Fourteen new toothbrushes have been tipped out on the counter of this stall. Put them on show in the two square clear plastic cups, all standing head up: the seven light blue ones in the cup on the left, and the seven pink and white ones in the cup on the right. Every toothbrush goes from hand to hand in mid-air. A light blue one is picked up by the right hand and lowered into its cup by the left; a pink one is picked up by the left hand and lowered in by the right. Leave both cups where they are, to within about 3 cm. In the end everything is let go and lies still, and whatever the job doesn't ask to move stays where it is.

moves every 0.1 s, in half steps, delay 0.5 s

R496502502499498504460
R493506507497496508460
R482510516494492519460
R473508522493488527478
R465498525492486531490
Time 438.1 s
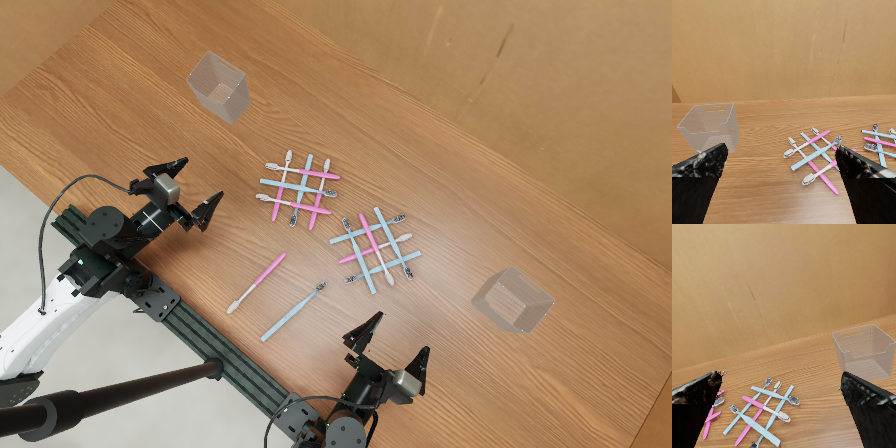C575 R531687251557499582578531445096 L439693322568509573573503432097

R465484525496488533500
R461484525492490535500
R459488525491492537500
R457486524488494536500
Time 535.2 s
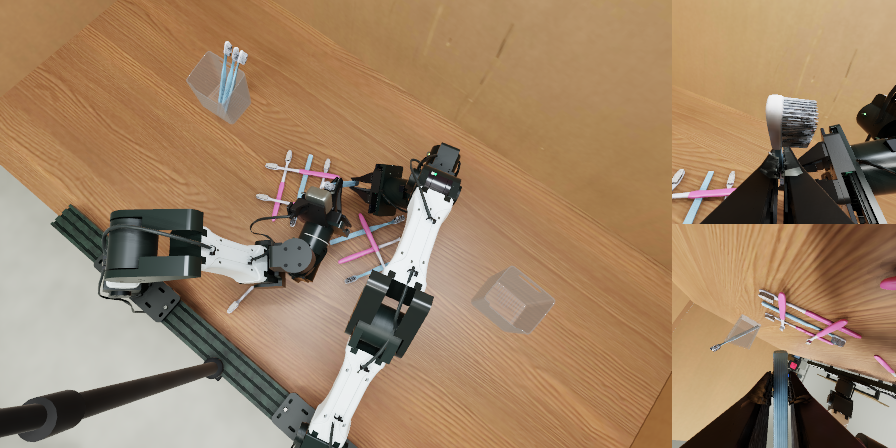C575 R510713327425555537486542410010 L504693321538496592589475462005

R504500499500500500521 L497490504
R520500497500500500515 L497490504
R536502495 L497488504
R556498495509494489500 L487478508
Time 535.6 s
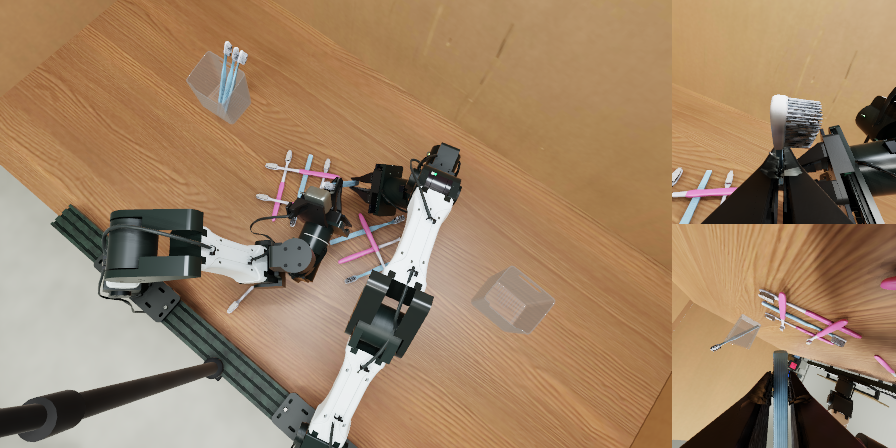C575 R510713327425555537486542410010 L504693321538496592589474462005

R571510491513490478500 L477470509
R561528486515486472500 L459448513496502501497
R546540484514484466500 L445422515492504501497
R532538484510484466500 L445406515491506491497
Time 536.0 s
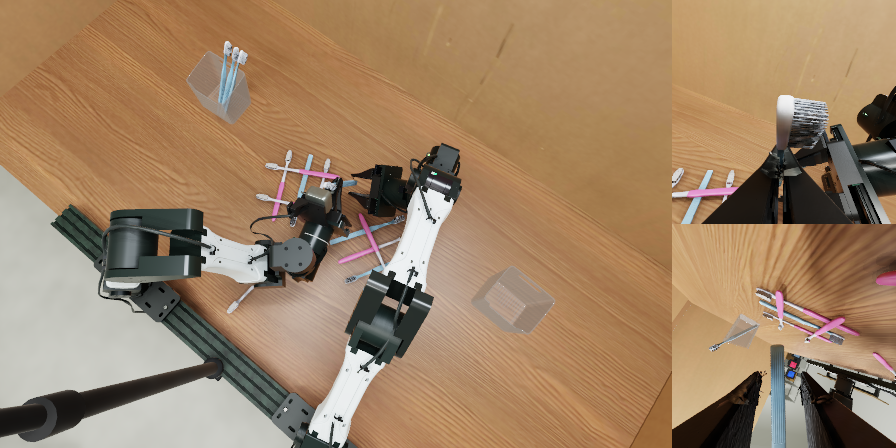C575 R510712326424555536486540410030 L504693321538497592589475462005

R525528477508484469500 L449412525488508485497
R525508477510484466500 L448434533487510492497
R527494476514484464500 L447442541485512494497
R526496483511488472500 L469450524488512487497
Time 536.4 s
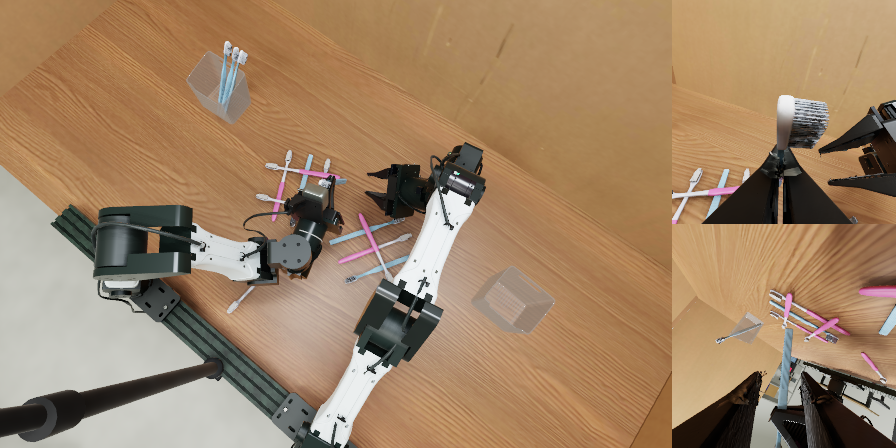C575 R518707324428558538493549413030 L499693323537502593592485464005

R524502481509490473500 L474456530488514487497
R523508477509488473500 L471468538488514498497
R523506473508488469500 L458464554486514500497
R522502481507490475500 L476460533491512493497
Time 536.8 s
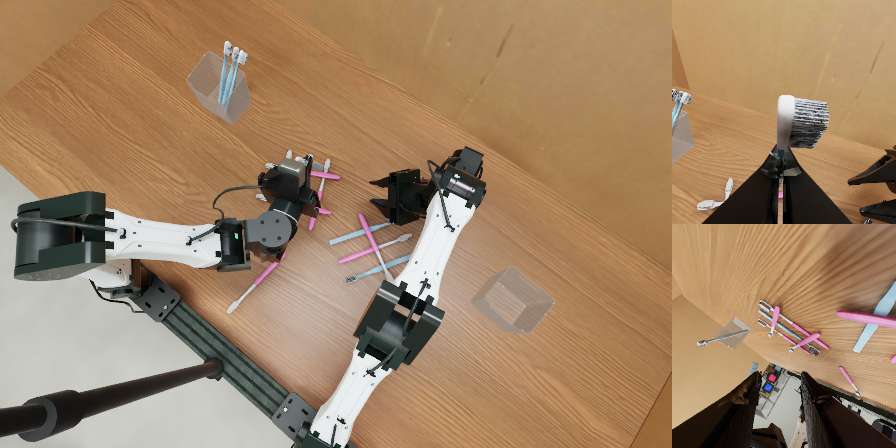C575 R520709321434566536508553416030 L487682330536511592593488465005

R522500481509490475500 L484458532491516493497
R524502479509490473500 L481462543490516499497
R523502473508488469500 L473450558490516499497
R522502479505490475500 L493436539497516492497
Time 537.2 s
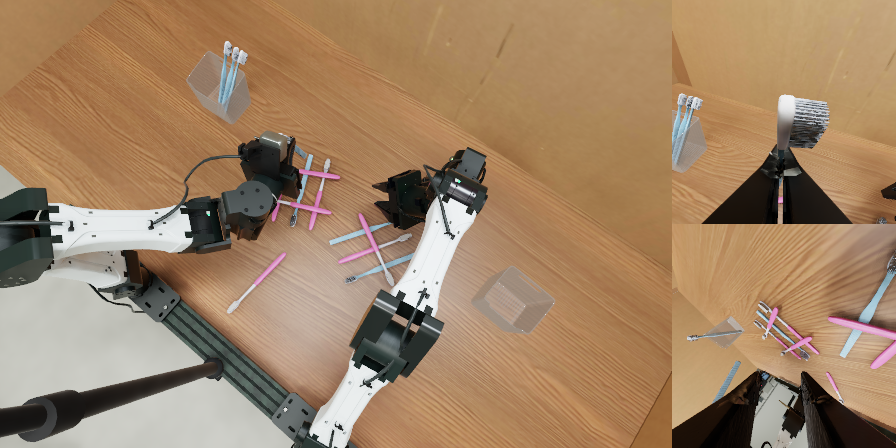C575 R522707318439571536518556419030 L481680337538519591592489463005

R522500479507490473524 L495432537499518492497
R521504477507490473524 L487438544496518497497
R521502473508488469511 L475436560494518499497
R520502481505490475500 L491432539501516494497
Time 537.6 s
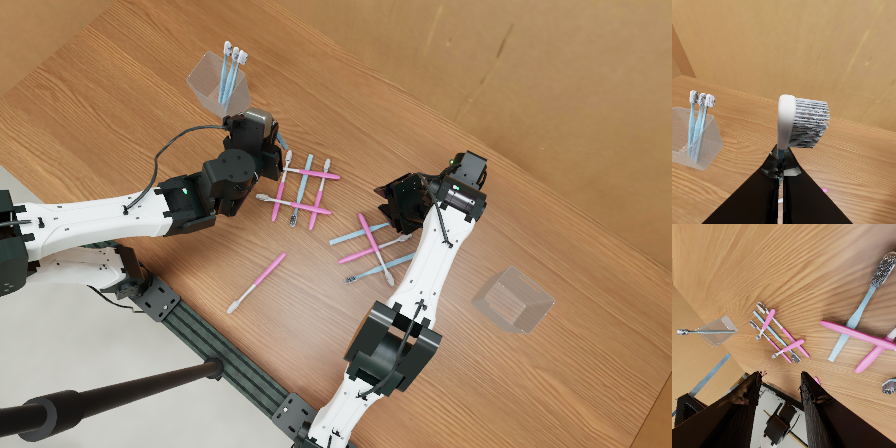C575 R523706316446575538529559424030 L472682346538530587592492463004

R520502481505490475500 L495434539501518496497
R520506479507490473500 L487442544498520500497
R519504473508488469500 L476440564496518502497
R518502480505490475500 L494448545500516500497
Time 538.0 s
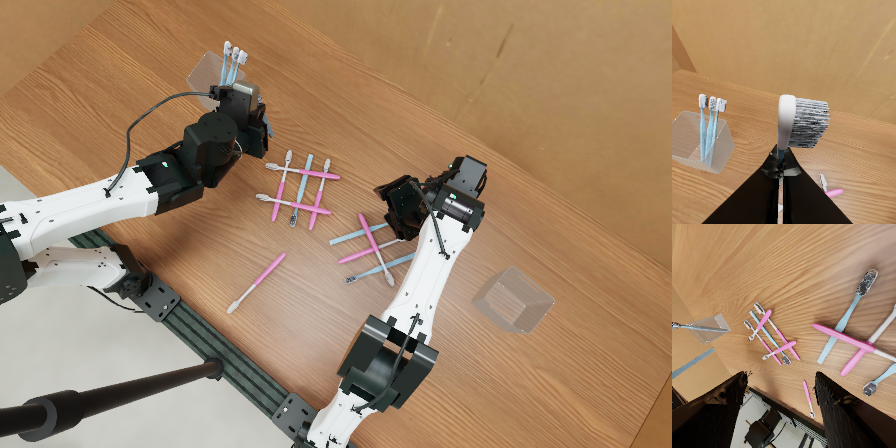C575 R524704313453579539539559429053 L466681355539539583592493461004

R518500480505490473500 L497454543500518502497
R518504480506490471500 L488456550497520504497
R517504474506488469500 L474450568497518506497
R516502482503492475500 L490452550502516502497
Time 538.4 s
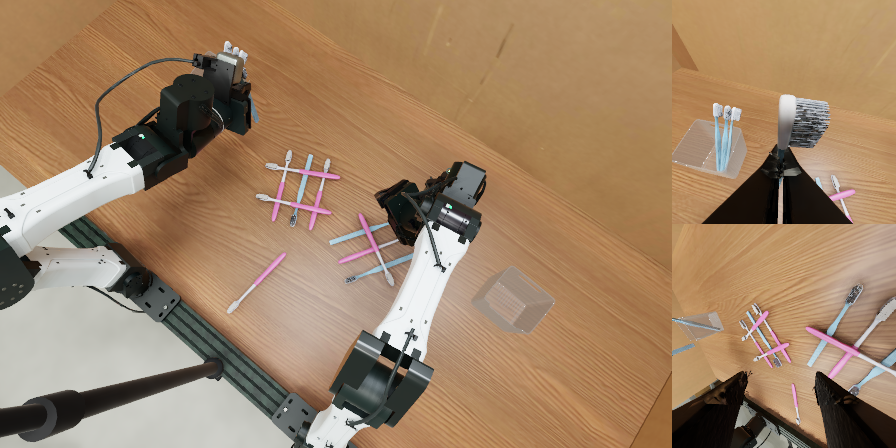C575 R525702310460581542550558435053 L459677363540545580591493459004

R518502482503490475500 L494452547502518502497
R518504480505490473500 L485456552499518506497
R517504476506488469500 L471452570499516508497
R516502482505492475500 L487454552504516503497
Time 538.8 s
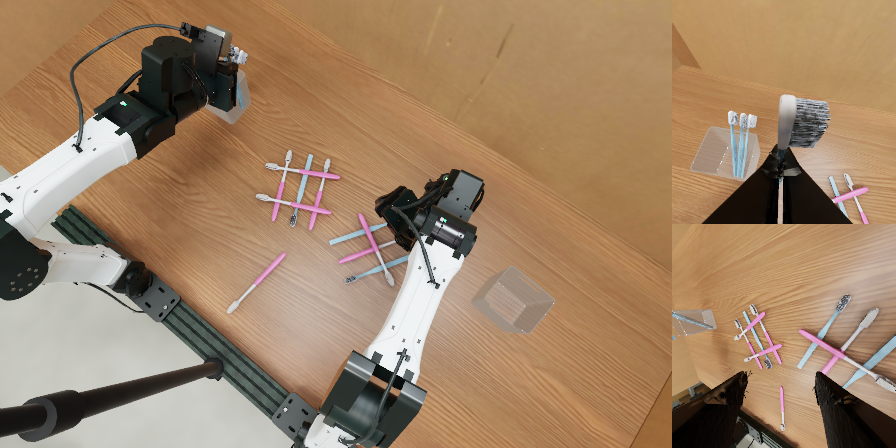C575 R526700307467583545560555442053 L453676372540553575590494456004

R518502482505492473500 L488466550504518503497
R518506480504490471500 L483480553499518506497
R517504476504488469500 L472488568497516508497
R517498476506488467500 L481512555503514506497
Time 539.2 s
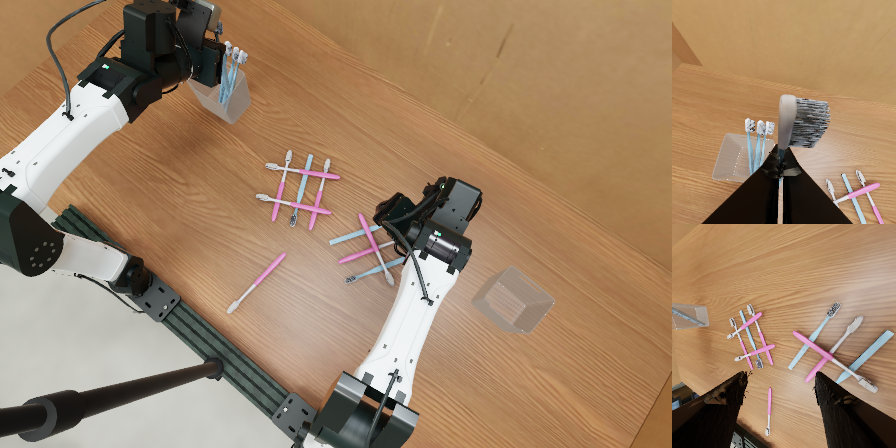C575 R527697303476584549570550449053 L446674383539562568588496453004

R519498475508488467500 L493532537508514503497
R519500473506488467500 L501546522508512501497
R519502473506488467500 L501572508502510500497
R519502475506488467500 L502588500500506500497
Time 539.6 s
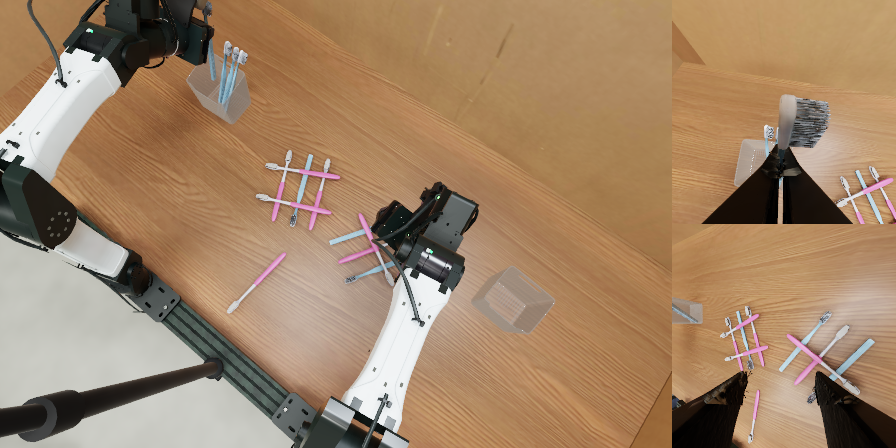C575 R528695300483583553578544455053 L440675391539568562586497449004

R517502476504488467500 L503590496
R519500473506486465500 L503580494
R521500475506488465500 L505568495
R521502475504490469500 L505556495
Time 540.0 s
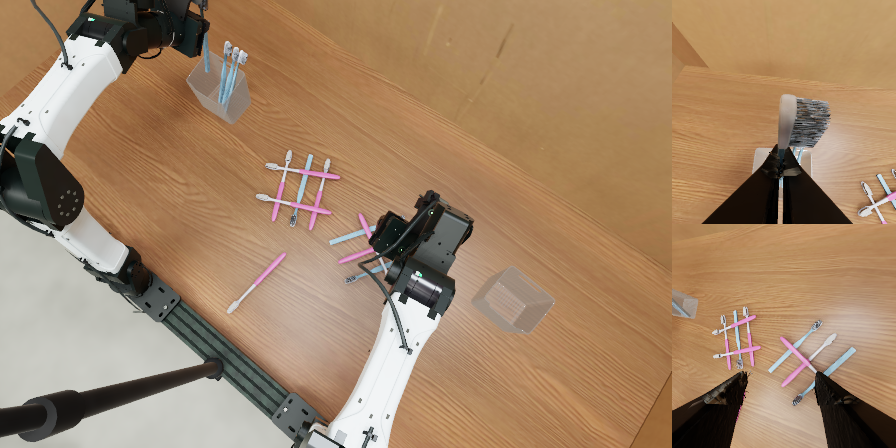C575 R529692297491581558586536463053 L438681396540566563584500446004

R520508483499494476500 L506536497
R520510483499494478500 L506528499
R520510485499496478500 L506522501
R520508483499496480500 L506522501
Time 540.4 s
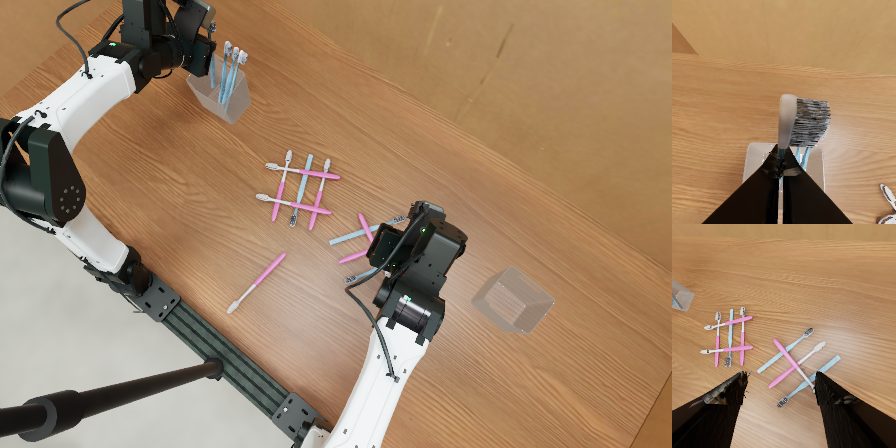C575 R529690293498577564593524473053 L438695396540567563584500446004

R521506487500498482500 L506524499
R521510487500498484500 L506520501
R519512488498498484500 L504518499
R517512488498498486500 L504516499
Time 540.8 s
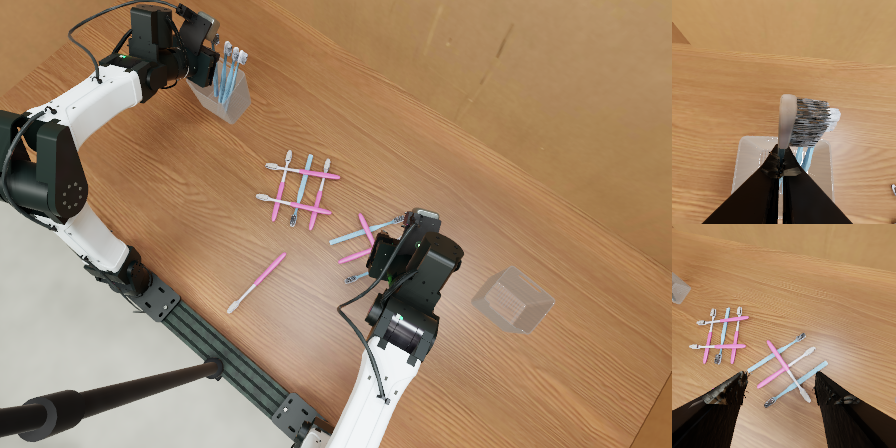C575 R529688291504574567597514479053 L437702395540567562584500446004

R517512492498500488500 L506512501
R517514494497502492500 L506506501
R516516498495504495500 L506502501
R516516498494504497500 L508500501
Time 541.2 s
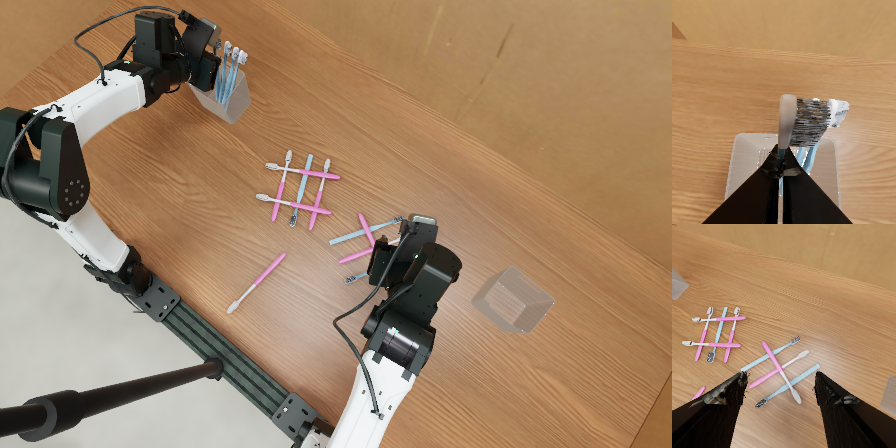C575 R530686289507571570598507483053 L437706395540567562584500446004

R516516498494504497500 L510498503
R516516498494504497500 L510498503
R516516498494504497500 L510498503
R516516498494506497500 L510498503
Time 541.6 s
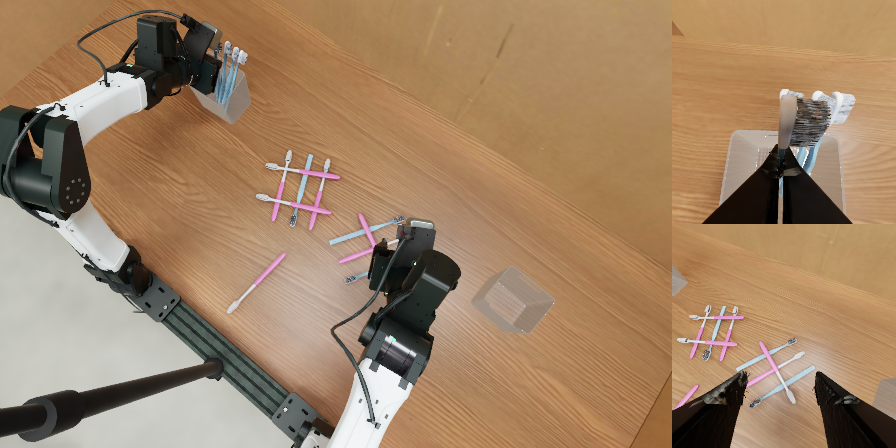C575 R530686288508569572599503485053 L437708395540568562584500446004

R516516498494506497500 L510498503
R516516498494506499500 L508500501
R514516498494504499500 L508500499
R514516498494504499500 L506500499
R516516498494506499500 L504500499
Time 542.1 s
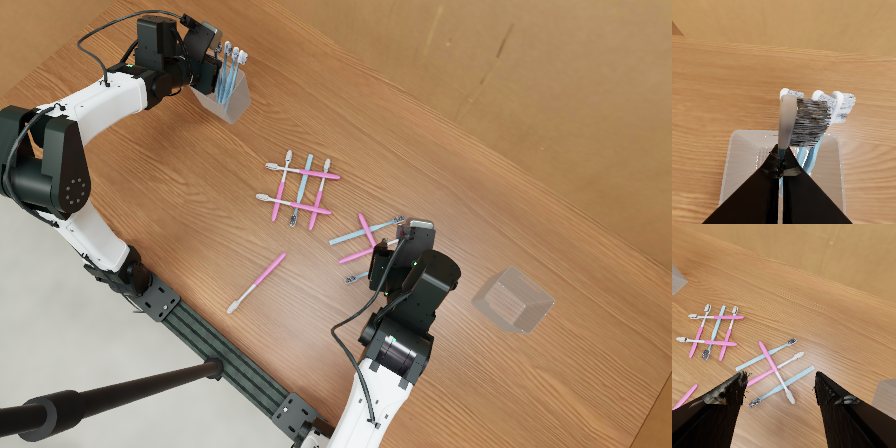C575 R530686288508569572599503486053 L437708395540567562584500446004

R516516498494506497500
R516516498494506497500
R516516498494506499500 L504500499
R514516498494504499500
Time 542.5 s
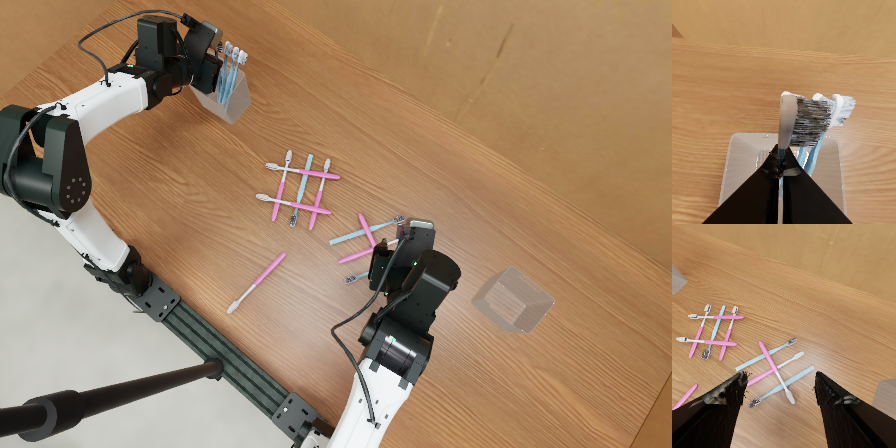C575 R530686288509569572599503486053 L438708395541567562584500445004

R514516500496504499500
R514516498494504499500
R516516498494506499500
R516516498494506499500
R516516498494506499500
R516516498494506499500
R516516498494506499500
R516516498494506499500
R512514500496504499500
R510514501
R506512501
R504512501
R502512502
R502512504
R502512502
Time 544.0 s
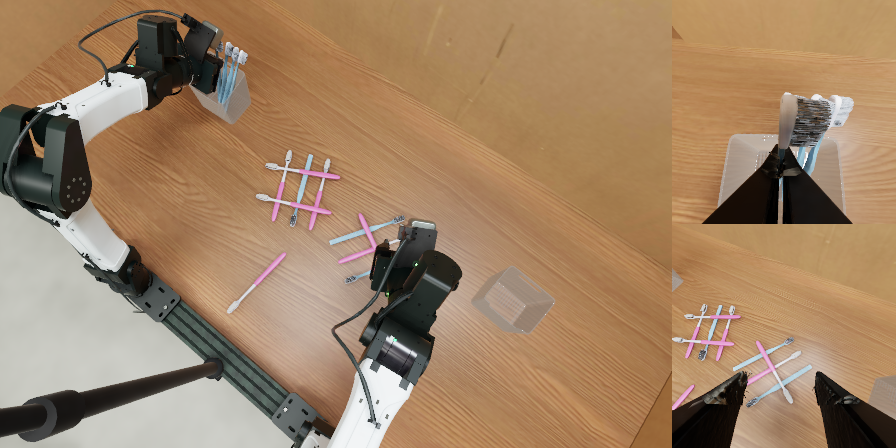C575 R532686287510570571599502484053 L438708395541566562583500445004

R502508502
R500506502
R500506502
R502506502 L500500500500500500521
R500506500 L500500498498500500521
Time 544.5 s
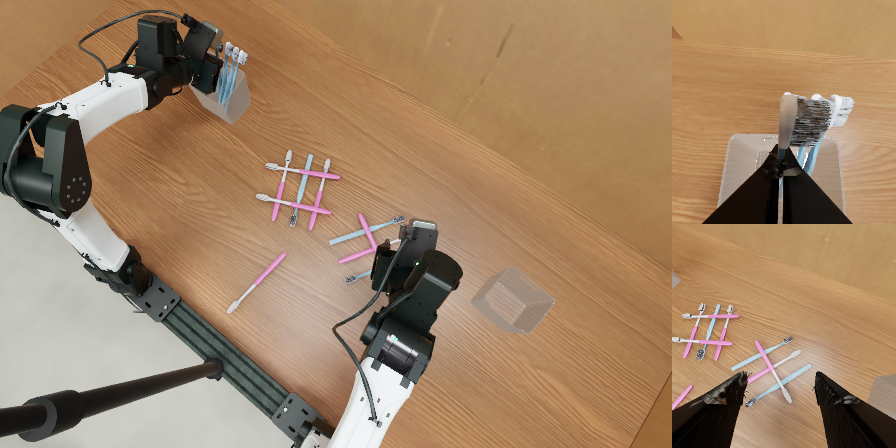C575 R532687287510570570599502484053 L438708395541566562583500445004

R500506500 L500500498498500500514
R500506500 L500500500
R500506500 L495490493500500500512
R500504502 L492480487500500500512
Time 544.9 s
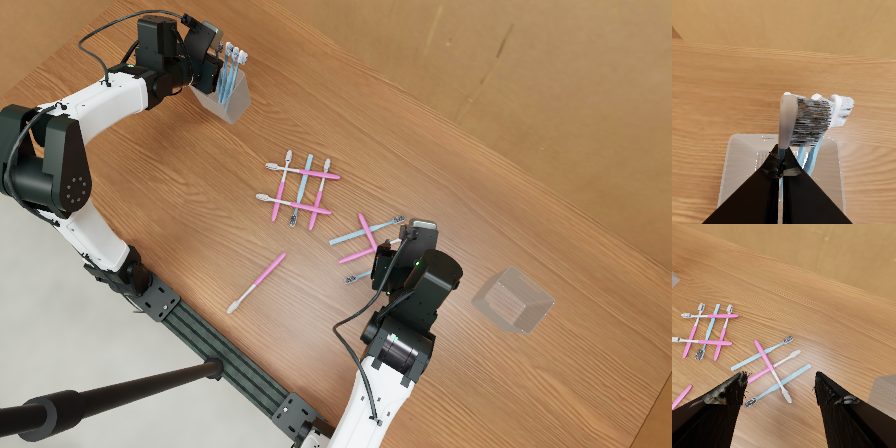C575 R532687287511570571599502484053 L438708395541566562583500445007

R500504502 L483456462494502503505
L477424443493502507500
L483408434499502506500
L496410434505502507500
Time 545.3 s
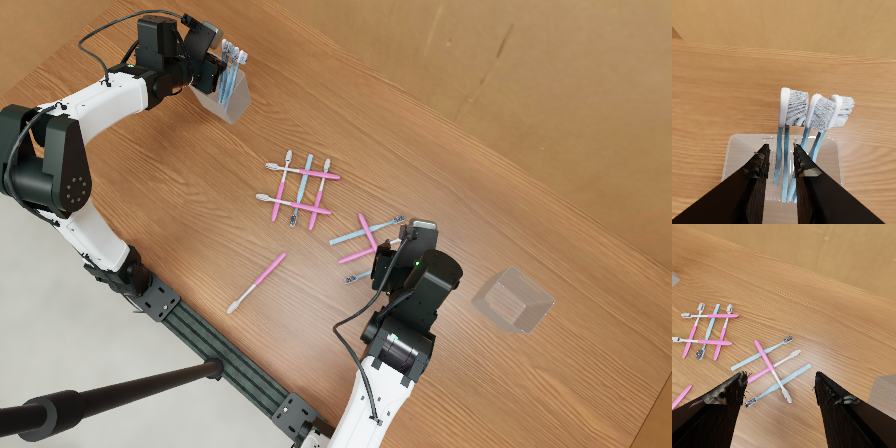C575 R532687287510570570599502484053 L438708395541566562583500445030

L503436425501502510500
L501464445499502508500
L509478446499500508500
L512486436495500511500
